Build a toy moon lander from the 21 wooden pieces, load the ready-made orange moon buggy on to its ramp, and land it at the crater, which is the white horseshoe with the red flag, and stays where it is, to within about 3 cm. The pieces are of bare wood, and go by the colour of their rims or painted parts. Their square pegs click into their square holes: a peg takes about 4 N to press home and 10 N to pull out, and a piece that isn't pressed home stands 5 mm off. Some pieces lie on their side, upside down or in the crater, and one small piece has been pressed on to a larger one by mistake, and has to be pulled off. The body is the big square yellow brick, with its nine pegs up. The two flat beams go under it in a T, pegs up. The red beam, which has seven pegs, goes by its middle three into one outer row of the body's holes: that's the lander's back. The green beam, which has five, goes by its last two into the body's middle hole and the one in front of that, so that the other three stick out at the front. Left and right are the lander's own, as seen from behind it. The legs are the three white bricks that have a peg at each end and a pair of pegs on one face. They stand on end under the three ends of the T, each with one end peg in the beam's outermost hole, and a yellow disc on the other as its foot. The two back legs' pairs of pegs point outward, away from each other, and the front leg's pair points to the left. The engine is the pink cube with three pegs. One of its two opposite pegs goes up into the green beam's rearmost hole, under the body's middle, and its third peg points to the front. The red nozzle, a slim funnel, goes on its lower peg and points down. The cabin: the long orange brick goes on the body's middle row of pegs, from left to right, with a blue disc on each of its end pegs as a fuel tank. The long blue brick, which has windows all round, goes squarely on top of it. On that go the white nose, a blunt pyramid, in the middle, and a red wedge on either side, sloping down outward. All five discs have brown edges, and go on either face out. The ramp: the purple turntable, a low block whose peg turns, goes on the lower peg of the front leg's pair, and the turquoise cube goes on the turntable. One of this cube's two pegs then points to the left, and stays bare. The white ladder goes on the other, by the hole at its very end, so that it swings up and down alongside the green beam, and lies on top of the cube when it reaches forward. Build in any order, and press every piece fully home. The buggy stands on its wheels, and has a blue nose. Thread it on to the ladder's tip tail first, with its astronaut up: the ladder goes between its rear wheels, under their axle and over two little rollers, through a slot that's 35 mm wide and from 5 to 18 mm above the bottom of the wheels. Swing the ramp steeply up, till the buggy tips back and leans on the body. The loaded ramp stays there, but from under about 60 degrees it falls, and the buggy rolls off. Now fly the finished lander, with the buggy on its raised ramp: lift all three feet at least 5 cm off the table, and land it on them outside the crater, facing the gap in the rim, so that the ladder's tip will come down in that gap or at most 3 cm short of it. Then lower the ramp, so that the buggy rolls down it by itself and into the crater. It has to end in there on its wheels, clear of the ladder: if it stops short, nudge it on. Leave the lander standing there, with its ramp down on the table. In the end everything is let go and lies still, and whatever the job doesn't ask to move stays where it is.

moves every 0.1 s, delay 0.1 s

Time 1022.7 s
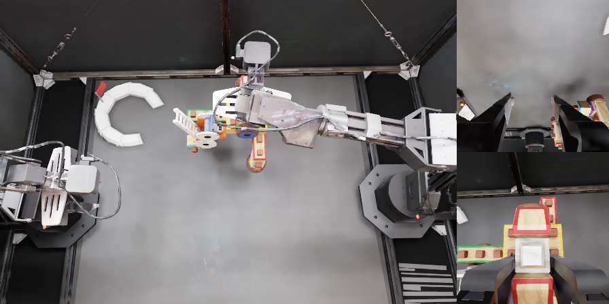C571 R510668336497584554400495502031 L429673285540592503496498600045

R508503505503517502490
R510507506503517501490
R509509505502516500490
R509510504501515500490
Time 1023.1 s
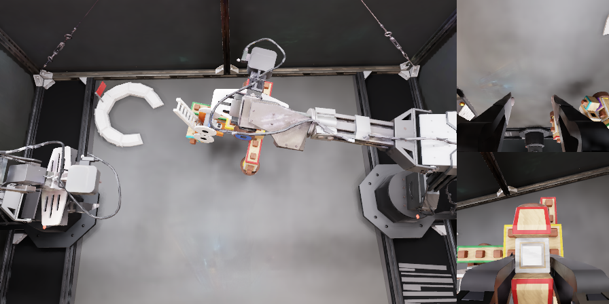C571 R511672335505584554402493519031 L429673285540592503496498600045

R508510505501513500490
R508508506502511501490
R508509506502508500490
R506508507502506500490
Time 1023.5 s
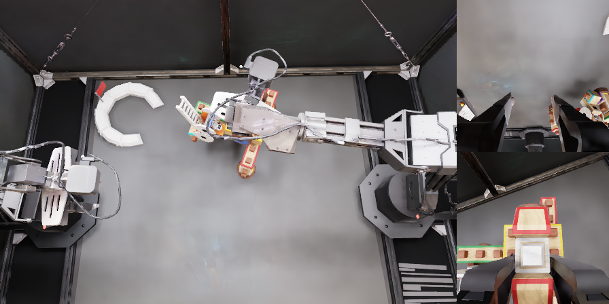C571 R512679335513584552406494533031 L429673285540592503496498600045

R506506506502505500490
R505506507502504501490
R505503507502503501490
R505502507502502501490
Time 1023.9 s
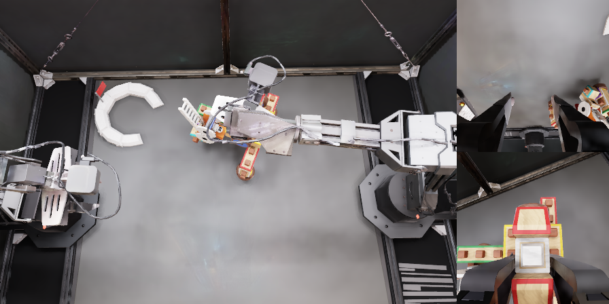C571 R513683335514584552407494536031 L429673285540592503496498600045

R505501507503502501490
R506502507503502500490
R505499507502503500490
R504498507502502500490
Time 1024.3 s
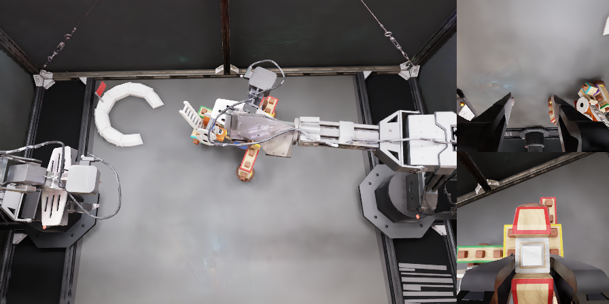C571 R513687335514584552407494535031 L429673285540592503497498600045

R504497507503502501490
R505498507503502501490
R505498505501502501490
R504498504
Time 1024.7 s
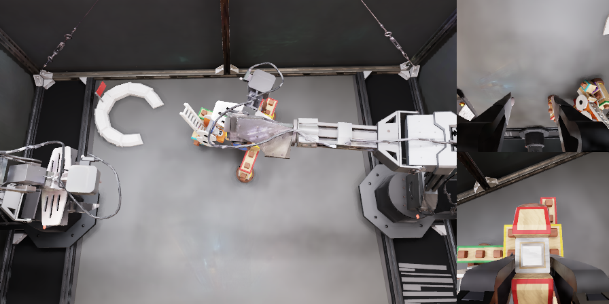C571 R513690335514584552407494535031 L429673285540592503497498600045

R504497502500502501490
R504498500499502500490
R504500497
R503499496
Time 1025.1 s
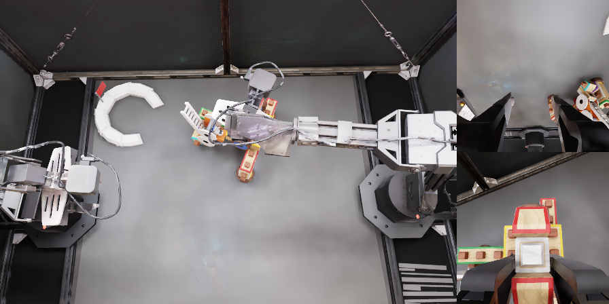C571 R513690336514585551407494536031 L429673285540592503497498600045

R503501495498501499490
R504503494497501499490
R504503493496501499490
R503503492496501499490
R503505491496501499490
R503503493497501499490
R503504493497501499490
R503504493497501499490
R504504493497501499490
R504503493497501499490
R504504493497502499490
R504503493497501499490
R503503493497501499490
R504504493497502498490
R504504492497501499490
R504504492497501498490
R503503492497501499490
R503504493497501499490
R504504493497501498490
R504504493497501498490
R503504492497501499490
R499496494498500501490
R494489494498499504490
R496487494499500503490
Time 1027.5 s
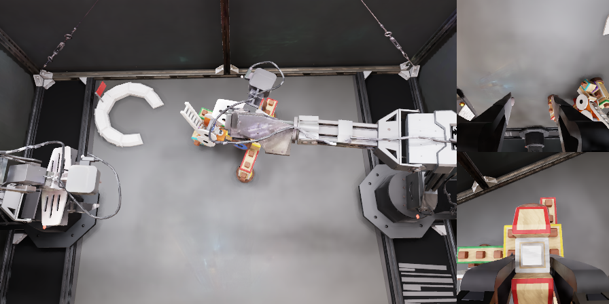C571 R513690335514585550407494536031 L429673285540592503497498600045

R499485496
R502486496502500501490
R505487496502501500490
R507487498
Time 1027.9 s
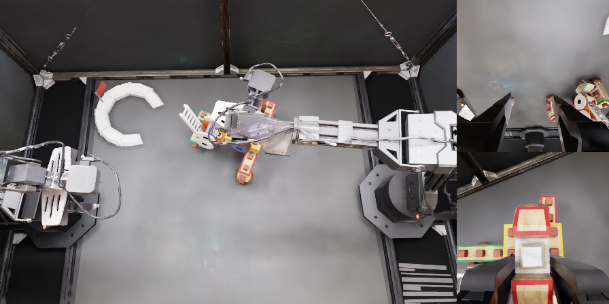C571 R512690333513587548407495536031 L429673285540592503497498600045

R507487499
R508488499502502500490
R507486501
R506487501
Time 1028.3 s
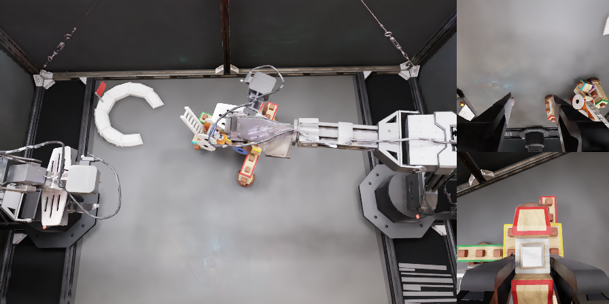C571 R513691332515586548407496536031 L429673285540592503497498600045

R505487501
R505487501
R504486501
R504486501
R504486501
R504486501
R503487502
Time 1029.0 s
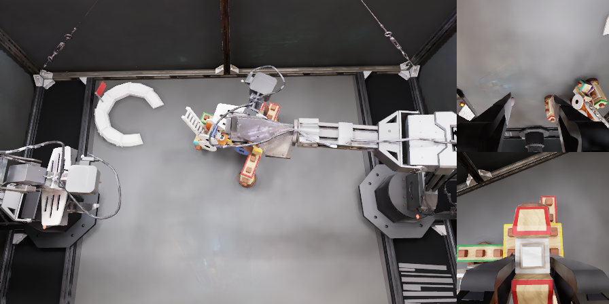C571 R514691332516586548407497537031 L429673285540592503497498600045

R503487501
R503487502
R502486502
R502487502502500502490
R503488502
R503488502
R502487502502500502490
R502487502
R503488503
R502487502
R504487505502501503490
R505485508502501503490
R507487510502501502490
R507487512502501503490
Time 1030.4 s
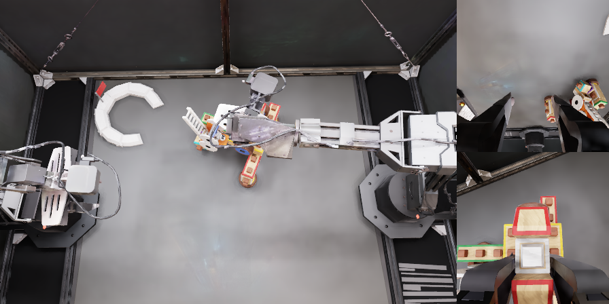C571 R514690332516586548407496537031 L429673285540592503497498600045

R507488511502502502490
R506489509
R504493505501501501490
R504496504500501500490
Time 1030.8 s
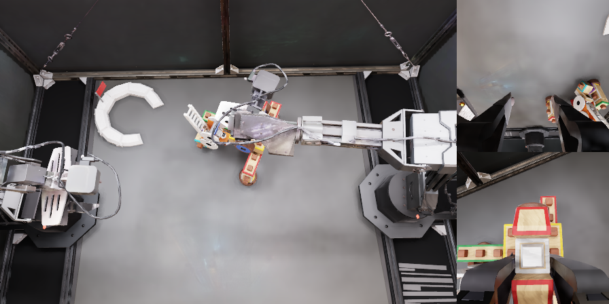C571 R515690333515587548407496537031 L429673285540592503497498600045

R503498502
R503498503499500500490
R503499502
R503500500498501500490
R503501499497501500490
R503503498496501500490
R503504497497501499490
R504503498
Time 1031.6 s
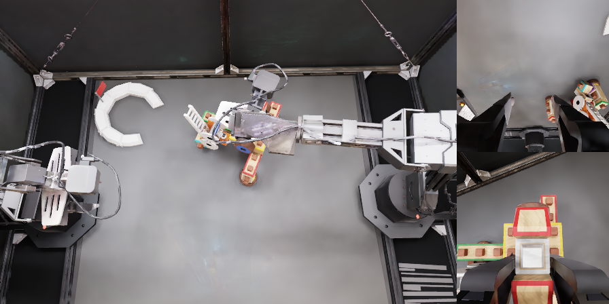C571 R515691333515587546407496537031 L429673285540592503497498600045

R503503498
R503502498
R503502498
R503502498
R503503498
R503502499
R503502498
R503503499
R503502498
R503502498
R503503498
R502503498 L500500500500501500507
R500504499497501499490 L500499499500501500507
R500504499497501499521
R501504500498501498521
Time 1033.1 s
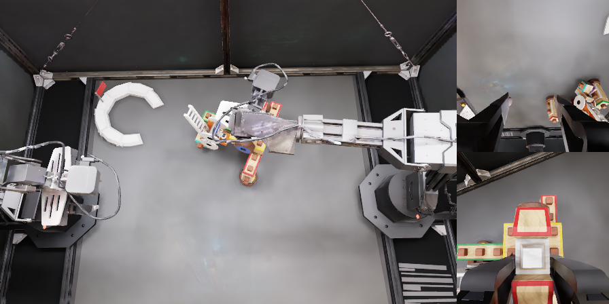C571 R515691333515588546407497537032 L429673285540592503497498600051

R501503499499501499518
R501503500
R501502501
R501503501
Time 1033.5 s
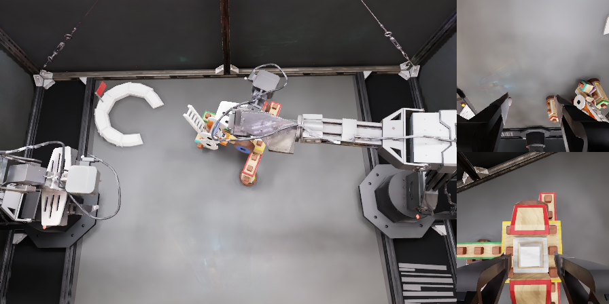C571 R515691332515588544407497537050 L429673285540592503497498600051

R501503501
hold
R501503500
R500492495
R498480490500500501500
R494470485500499500500
R492465483500498499500
R493472488
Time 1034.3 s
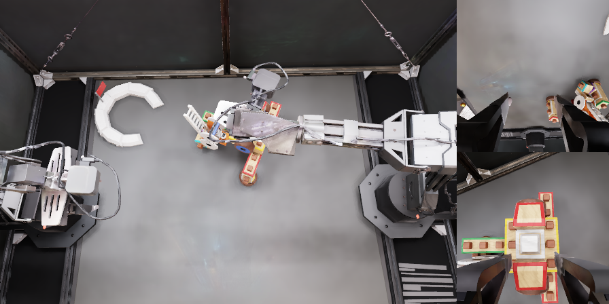C571 R514684329515588544407496538050 L429673285540592503497498600051

R498474490500497498500
R500469490499496498500
R500473492499497498500
R504474491498494499500
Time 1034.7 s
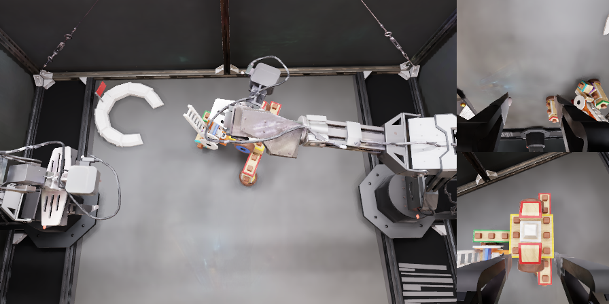C571 R513673325514589544406497535050 L429673285540592503497498600051

R508471490497490500500
R511476488497488499500 L510489506502501503500
R513479488497487499500 L519480512505503506500
R514487490497488498500 L523476516506503507500
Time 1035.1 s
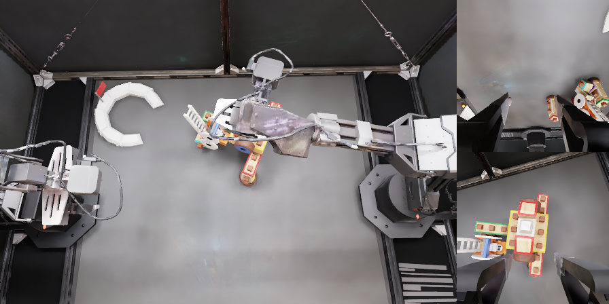C571 R514667322511590543403499526050 L430672285539592503498497600051

R514493490496487498500 L525477518507503508500
R515494490496486499500 L527476521507504508500
R514495490496486499500 L527479522507504509500
R514495489496486499500 L527481524506504509500
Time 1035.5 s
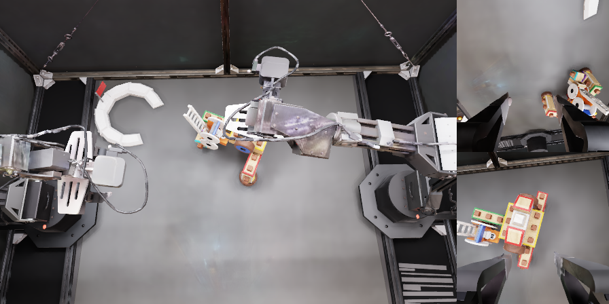C571 R519663319505591540400502508050 L440663291529595509505489599051

R514497489497486498500 L528483525505505510500
R515497490497486499500 L527484525505504509500
R515497489497486499500 L526486528504504510500
R515499489496485499500 L526488529504505510500
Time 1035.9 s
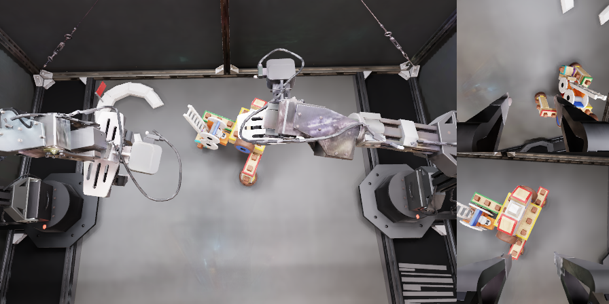C571 R523661316500593538400503494050 L450659298518598513512485598051

R515500489497486499500 L525489529503504509500
R515499490497486500500 L524493530503504509500
R515501489497485499500 L524496531502504510500
R514502489497486499500 L521496531502504509500
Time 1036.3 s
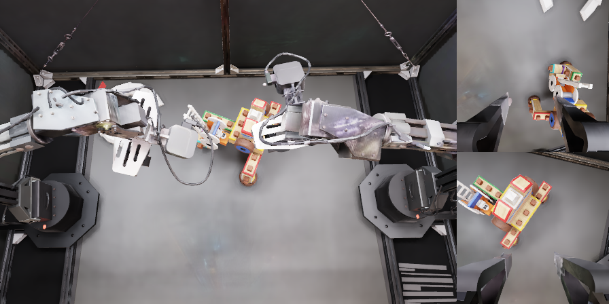C571 R529660313494594533403502475050 L461657309504599515522484596051

R515502489498485499500 L520499532501504509500
R515504489498485499500 L518501534500504509500
R516503489498486499500 L516502532500504509500
R515505489497486499500 L514505532499504509500
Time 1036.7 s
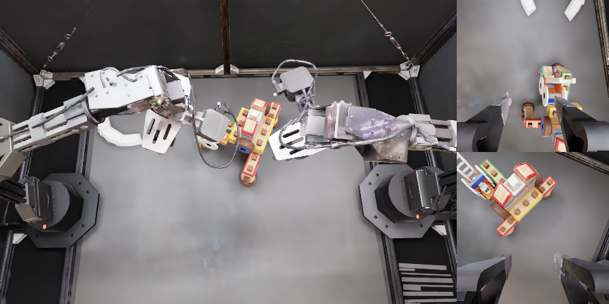C571 R534659310489595530408502460050 L469659318494599515529487595051

R516506489497485499500 L513508533499504509500
R515506490498486499500 L511508532499504508500
R516507489498484499500 L505514527499503507500
R518509488498483499500 L502521522498502505500
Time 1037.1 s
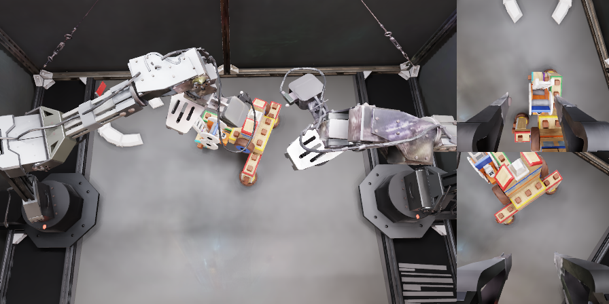C571 R540660307483595525418500443050 L476666331481597513536495593051

R514508490498486499500 L499518515499501503500
R516509489499484500500 L498505509
R519512488498482500500 L496497503
R522512486498480501500 L494493500
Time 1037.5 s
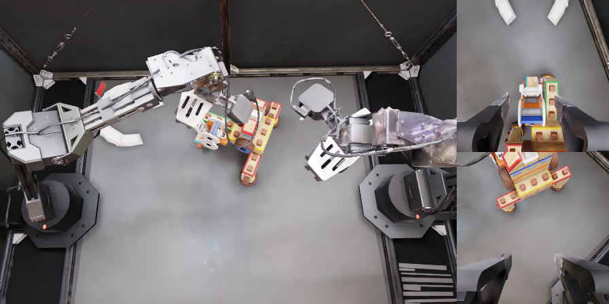C571 R545661304479595521428499431050 L477673335477597512537498593051

R522514486498479501500 L494493500
R521517485499479501500 L495492501
R521518486499479501500 L494492500
R521519486499479501500 L494492500
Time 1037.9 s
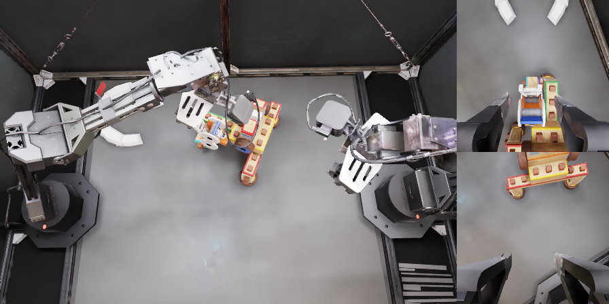C571 R554664300470595512450496413050 L477673335476596512537498593051

R521520486499479501500 L494492500
R520521486500479502500 L494491500
R519522486500480502500 L494492500
R511517491500487500500 L495492500
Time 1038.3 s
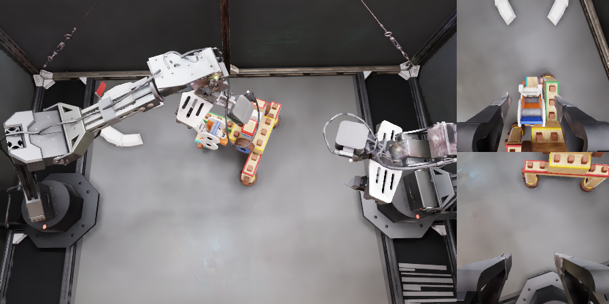C571 R562669296464593505474495404050 L477673335476596512537498593051

R509516492500489500500 L494492500
R509516492500489500500 L494492501
R509517492500488500500 L493491501
R507514493500491499500 L494492501
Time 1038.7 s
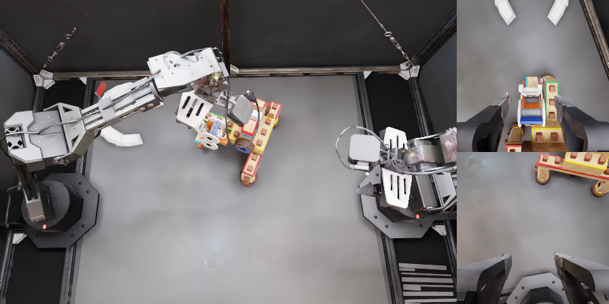C571 R566673294460592500488495401050 L477673335476596512537498593051

R505513494500493499500 L494492500
R504513494499493498500 L494493500
R503512495499493499500 L493492501
R503511495500494499500 L495491501
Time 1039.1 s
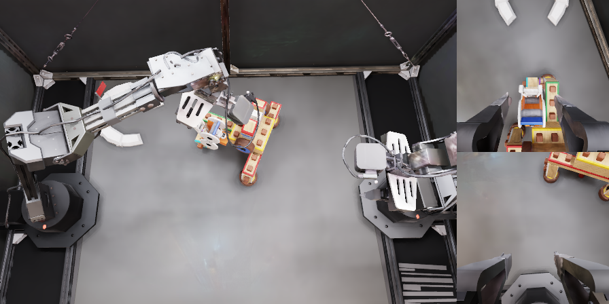C571 R568675292458591497498495400050 L477673335476596512538498593051

R503512497500495499500 L496492500
R502511497500496498500 L495490501
R501508498500497498500 L495491500
R499507498 L495491500
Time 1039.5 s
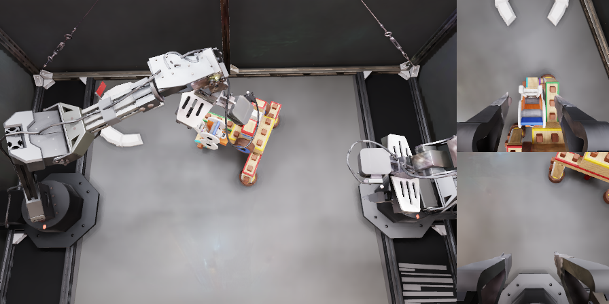C571 R570677291457590495503496400050 L477673335476596512538498593051

R499506499499499497500 L495491500
R499505499499499497500 L495490500
R498506498499500497500 L495491500
R499505499500500497500 L496491501
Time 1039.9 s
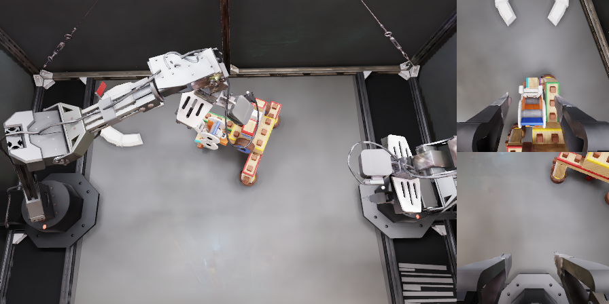C571 R570677291457590494505496400050 L477674335476596512538498593051

R499506500500500496500 L496490499
R498505499 L495491500
R498506499499500497500 L495490500
R499506499499500497500 L495490500
R499505499499500497500 L496491500
R498506499500500497500 L495490500
R498506500500500497500 L495491500
R498505499499500497500 L495490500
R498506499499501497500 L495490500
R498506499499500497500 L496490501
R498505500500501497500 L495491500
R498506499500500497500 L496491501
R499505500500500497500 L496491501
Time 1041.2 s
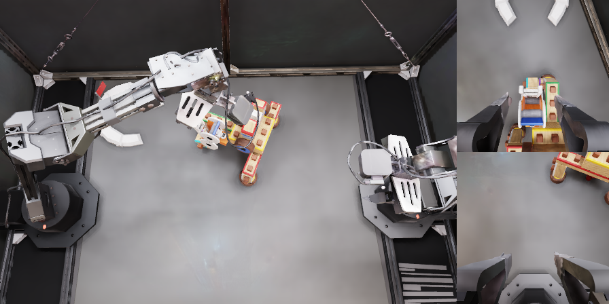C571 R570677291457590494504496400050 L477674335476596512538498593051

R499506499499500496500 L496490500
R498506499499500497500 L495491501
R498505499 L494493501
R498505500500500497500 L493494500501500497500
R499507500500500496500 L493498500
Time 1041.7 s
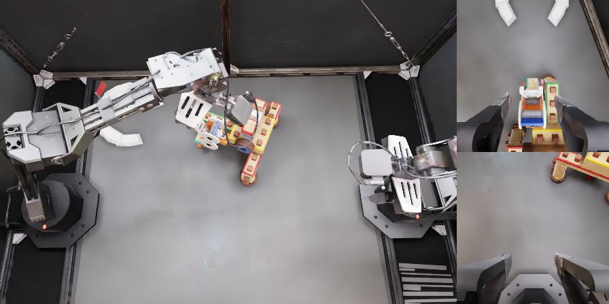C571 R570677291457590494504496400050 L477674335476596512538498593051

R498506500499500497500 L493500500
R498506500500500497500 L494501500
R499507499500500496500 L495501501
R498506499500500497500 L495501500
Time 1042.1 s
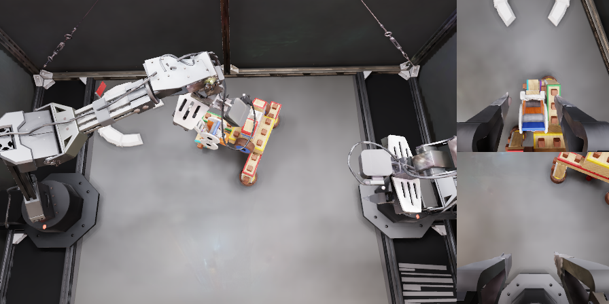C571 R570677291457590494505496400050 L475676335477597512538498592051

R498506499499500497500 L494501500501499499500
R498506499499500497500 L495498500
R498506499499500497500 L496495500
R498506500499501497500 L497494500
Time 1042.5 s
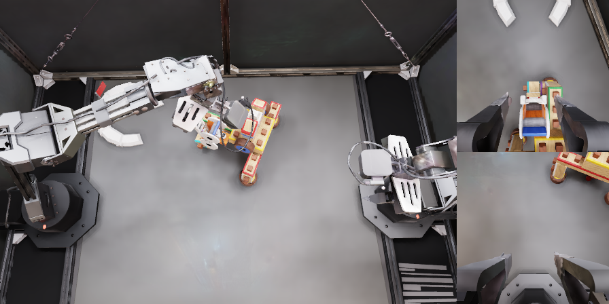C571 R570677291457590494505496400050 L475678335476596512539498592051

R499506500500500496500 L497493500
R498506500500500497500 L497493500
R498506499500500497500 L497493500
R498506500499501497500 L497493500
R498506499499500497500 L496493501
R499506500499500497500 L497493500
R498506499499500497500 L497492500
R499506500500501496500 L497493500
R498505500500501497500 L497492500
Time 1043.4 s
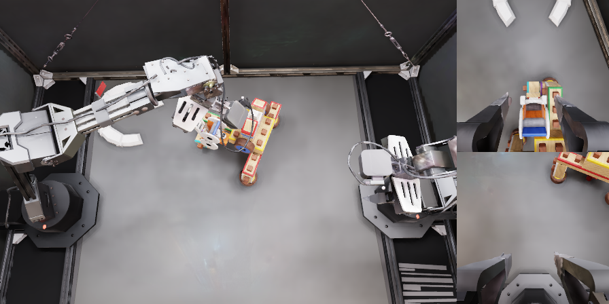C571 R570677291457590494505496400050 L475678335476596512539498592051

R498506500500500497500 L497492500
R499506499499500497500 L497493500
R499507499499500496500 L496492500
R498506499499500496500 L497493500
R499506499500500497500 L497493500
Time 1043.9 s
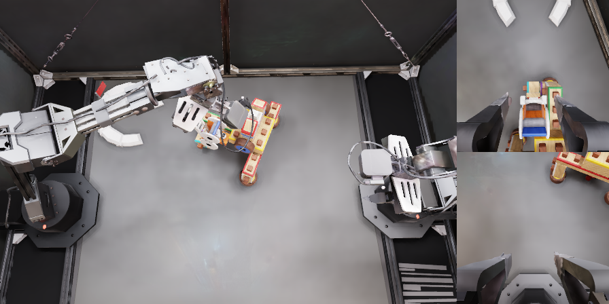C571 R570677291457590494504496400050 L475678335476596512539498592051

R498506500500500497500 L497493500
R498505500500500497500 L497492501
R498505499499500497500 L497493500
R498506499499500497500 L497493501
R498507499499500496500 L497493500
R498506500500500497500 L496493500
R498506500500500497500 L497493500
R498506499500500497500 L497492499
R498505500499500497500 L497492500
R499506499499500496500 L498495500
R498506500499501497500 L498496500
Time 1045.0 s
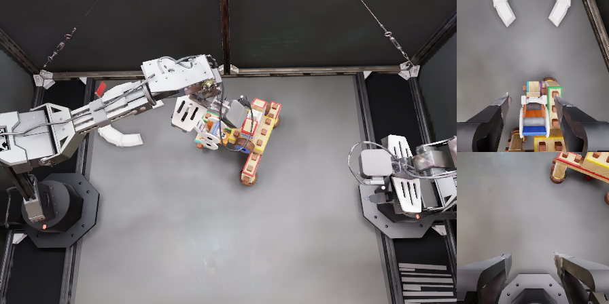C571 R570677291457590494505496400050 L475677335477597512538497592051

R498506500500501497500 L498495501
R498506499500500497500 L498496500
R498506499499500497500 L498496501
R498506499499500497500 L498497500
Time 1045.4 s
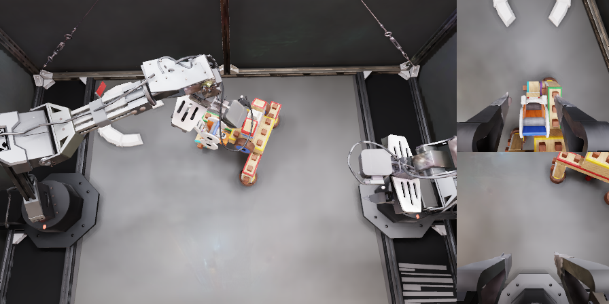C571 R570677291457590494504496400050 L474677335477597512538497592051

R498506500499500497500 L498496500
R499506500500500496500 L498496500
R498506499500500497500 L498496500
R498506499500500497500 L498496500
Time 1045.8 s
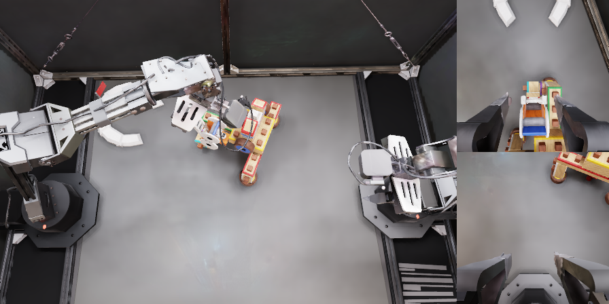C571 R570677291457590494505496400050 L474677335477597512538497592051

R499505499499501497500 L498495501
R498506500499501497500 L499497500
R498506499499500497500 L499499499
R499506499499500496500 L499503500500499501500
R498506499499501497500 L500504498
R498507500500501496500 L501506497500500502500
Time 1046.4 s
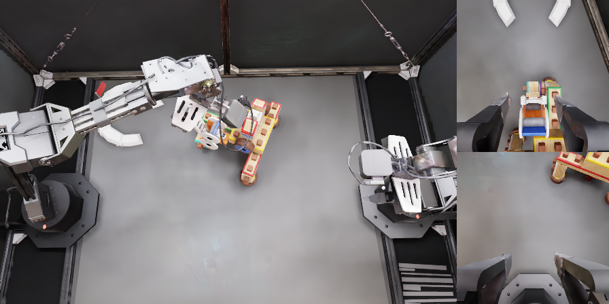C571 R570677291457590494505496400050 L475678335477597512538497593051

R499507499500500496500 L502508497499501503500
R498505499 L501508497499500503500
R499506499499500497500 L501505497
R498506499499500497500 L501502497
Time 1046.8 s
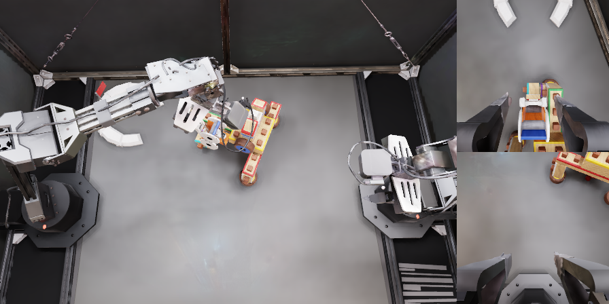C571 R570677291457590494504496400050 L475680336475596512538498593051

R499506499499500496500 L502502497
R498505500500500497500 L502501497
R498505500500500497500 L501501497
R499506500500500497500 L501501497
R498506500500500497500 L501500496
R498505500500500497500 L501501497
R498506499499500497500 L501501497
R498506499499500497500 L501501497
R498506500500500497500 L501501498
R498506500500500497500 L501501497
R499506500499500497500 L502501497
R498506500499500496500 L501501497
R498506500500500497500 L501501497500501500495
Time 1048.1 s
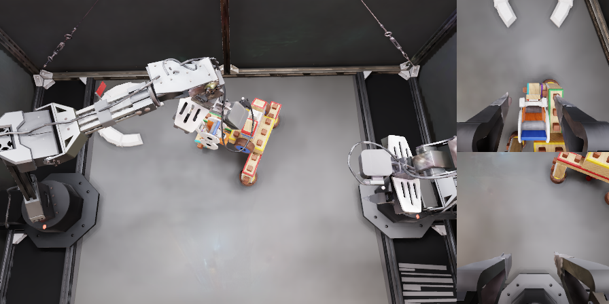C571 R570677291457590494505496400050 L475680336475596512537499593051

R498505500500500497500 L501501498500501500495
R498506500500501497500 L501501497500501501493
R498506499499500497500 L500501497500501501493
R498506499499500496500 L501501497500501501493
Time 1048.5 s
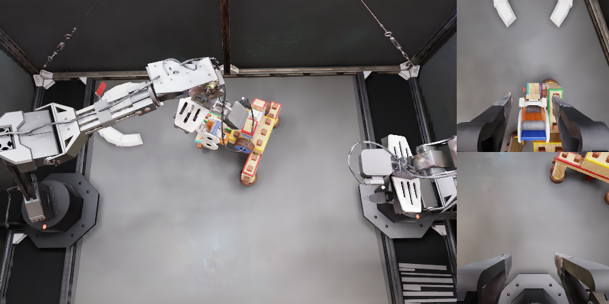C571 R570677291457590494504496400050 L475680336475596512538498593044

R498506500500500497500 L501501496500501501493
R498505500500500497500 L501500497500501500493
R498506500500500497500 L501502496499501500493
R499505499500500497500 L501501496499500501493
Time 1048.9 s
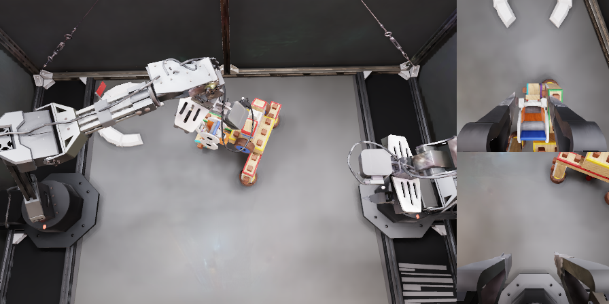C571 R570677291457590494504496400050 L475680336475596512538498593034

R499506499499500497500 L501501496499501501493
R498505498499500497500 L500500497500501500493
R498505499 L501500497500501500495
R499506499500500496500 L501500497500500501495
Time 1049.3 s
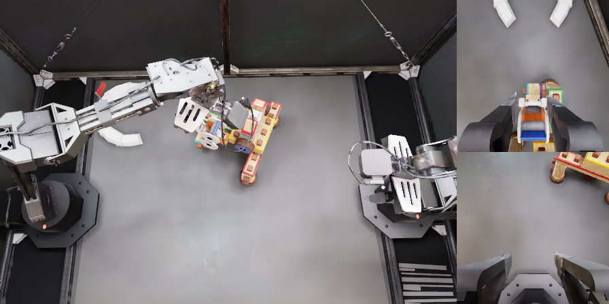C571 R570677291457590494504496400050 L475680336475596512538498593031

R499506500500500496500 L501501496499501501506
R498505499499500497500 L501501497
R498505498499500497500 L501502496
R498506499500500497500 L501501497
R498505499 L501500497
R498506499499500497500 L501501497
R498506499499500497500 L501501497
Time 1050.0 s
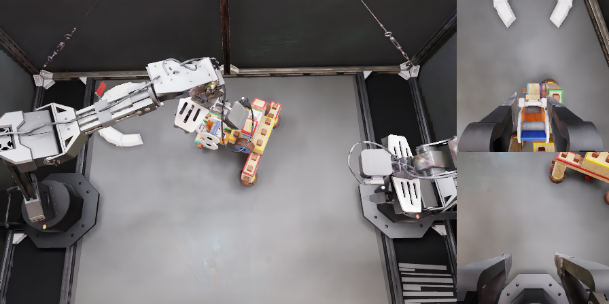C571 R570677291457590495504496400050 L475680336475596512538498593031

R498505499499500497500 L502501497
R498506500500500497500 L501501497
R499506499500500497500 L501500497
R498506500500500497500 L501501497
R498506500499500497500 L501500498
R498505499499500497500 L501501496
R498505499499500497500 L502501497
R499506500500500497500 L501501497
R499506499499500496500 L501500496
R499506499499500496500 L501501498
R499506500499501496500 L501501496
R498506500500501497500 L501501497
R498505500 L501501497
R498506500500500497500 L497498500500500498500
